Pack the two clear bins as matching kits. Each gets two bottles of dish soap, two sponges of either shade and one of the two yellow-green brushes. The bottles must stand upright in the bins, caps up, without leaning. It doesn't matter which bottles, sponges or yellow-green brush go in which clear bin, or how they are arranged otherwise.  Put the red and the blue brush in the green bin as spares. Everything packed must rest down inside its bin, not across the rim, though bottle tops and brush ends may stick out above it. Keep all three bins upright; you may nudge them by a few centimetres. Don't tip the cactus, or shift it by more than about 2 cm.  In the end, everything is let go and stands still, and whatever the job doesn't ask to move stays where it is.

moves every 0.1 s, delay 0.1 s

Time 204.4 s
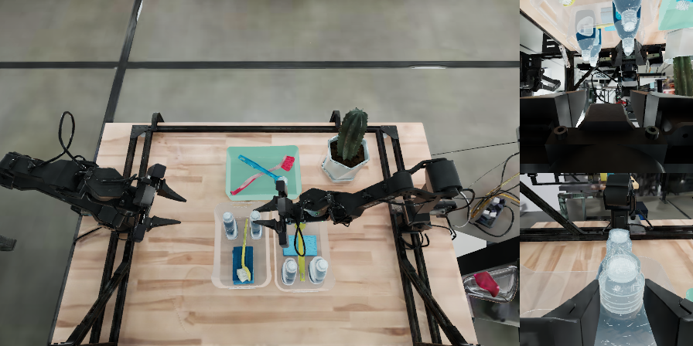C564 R493721324403524499499501600026 L453688317588547488515497599049

R501506500
R501505500
R501506500
R501504500
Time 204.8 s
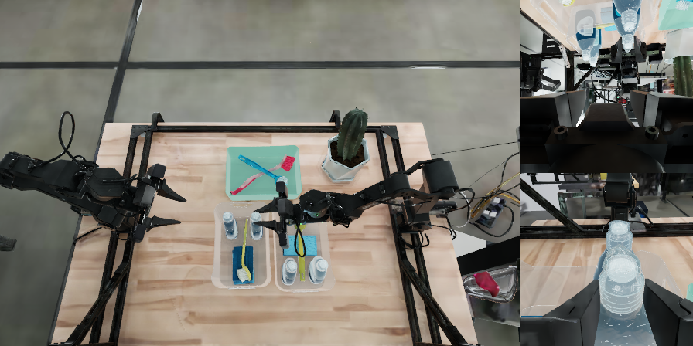C564 R493723324403524499499501600026 L453688317588547488515497599049

R501502500
hold
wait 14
R500502501
R499504500
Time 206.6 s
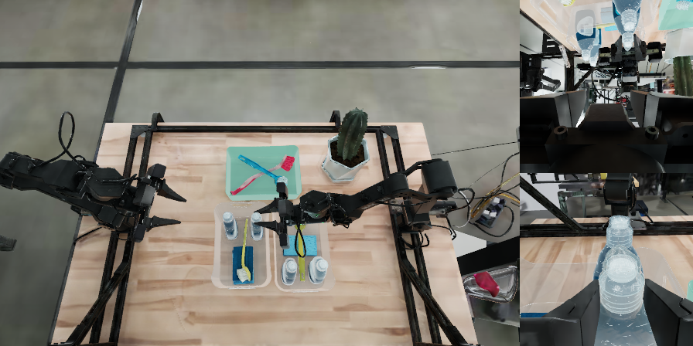C564 R494724324403525499499501600026 L453688317588547488515497599049

R500504500
R500502500
hold
R500501500500500499524
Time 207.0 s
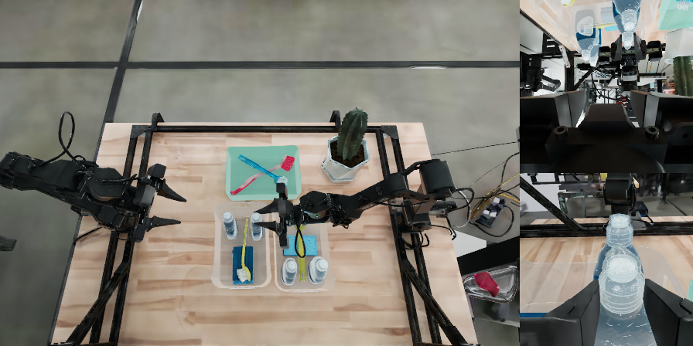C564 R494725324403524499499501600026 L453688317588547488515497599049

R500501501500500499524
R500501500500500500521
hold
R501502500
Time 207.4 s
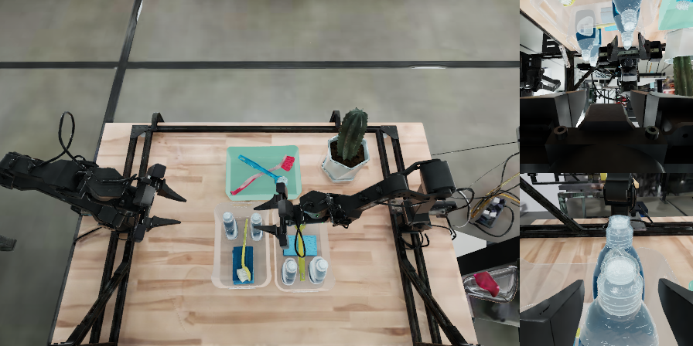C564 R493725324403524499499501600049 L453688317588547488515497599049

hold
hold
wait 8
R511488500
R522477500
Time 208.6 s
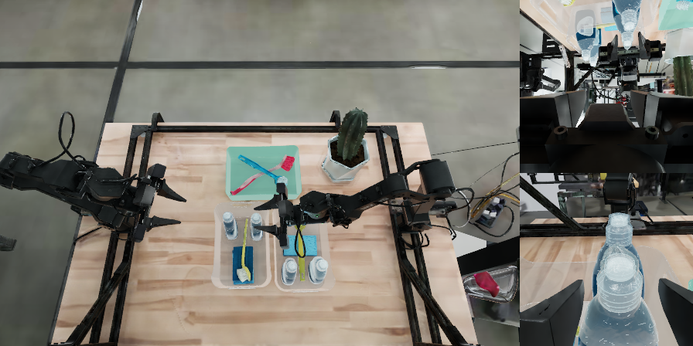C564 R494724324403524499499501600049 L453688317588547488515497599049

R531470500
R536467500
R539465500500500501500
R539466500500500502500
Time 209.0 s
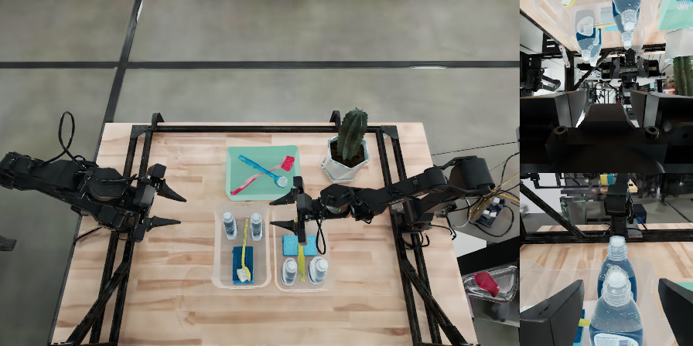C564 R507712324403524499499501600049 L453688317588547488515497599049

R538464501500500504500
R537464501500500505500
R534460501499500506500
R532458502500500507500
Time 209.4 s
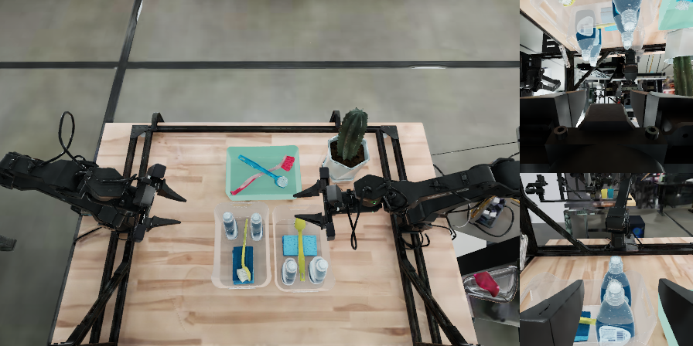C564 R520699324402519499499501600049 L453688317588547488515497599049

R528455502500500508500
R526454502500500509500
R525452502499500509500
R525452502499499509500
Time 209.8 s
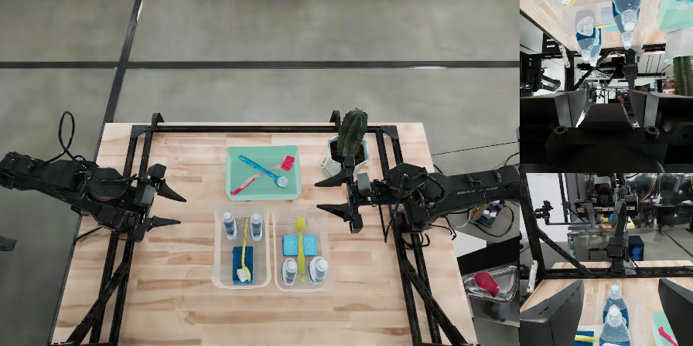C564 R532679325400507499499501600049 L453688317588547488515497599049

R526453503499500510500
R528454502500500510500
R531457502500500509500
R533458502500500509500
